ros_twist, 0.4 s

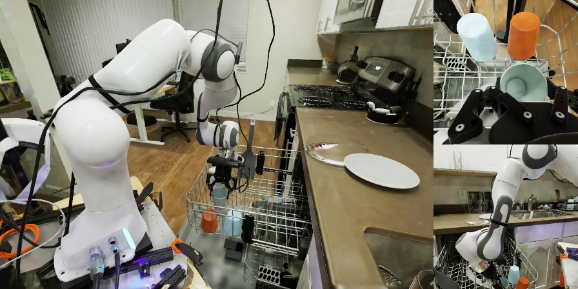R 421 101 -242, -44 -33 -84, -62 78 2, 77. Camera -24 -490 410, 52 72 -46, 81 -59 0

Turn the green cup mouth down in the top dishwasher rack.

twist: {linear: {x: -0.002, y: -0.001, z: 0.113}, angular: {x: 0.06, y: -0.06, z: 0.00}}
gripper: {position: 0.037}
